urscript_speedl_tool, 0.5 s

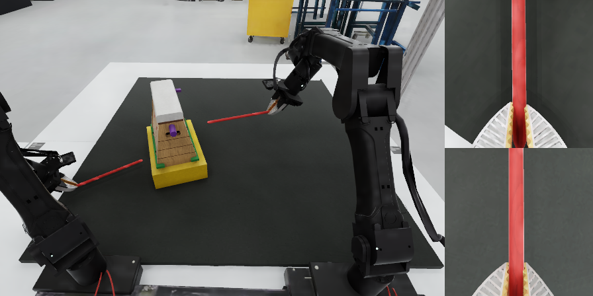R 157 411 669, -49 87 5, -28 -22 94, 7. L -433 533 456, 36 86 36, 52 14 -84, 7. Camera 563, 0 65 76, 100 0 0

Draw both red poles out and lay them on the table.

speedl(in_tool([-0.057, -0.020, 0.095, 0.04, 0.00, 0.03]), a=5) # right
rq_move(255) # right
speedl(in_tool([0.000, 0.001, 0.001, -0.01, 0.00, 0.01]), a=5) # left
rq_move(255) # left
